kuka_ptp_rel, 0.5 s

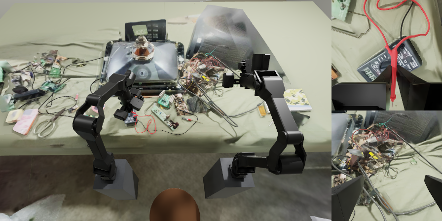R joints 1 71 73 -44 -1 0, 357 -304 274, 75 2 -67, 2 -100 -2, 86. L joints -15 101 76 -64 2 99, 309 223 81, 0 -4 -100, -91 40 -2, 5. Camera -199 40 874, 54 -1 -84, -2 -100 0

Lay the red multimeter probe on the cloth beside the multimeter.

L: PTP_REL {A1 12.94, A2 -4.48, A3 -8.26, A4 1.30, A5 0.09, A6 26.52}
L: GRIP(0.0)
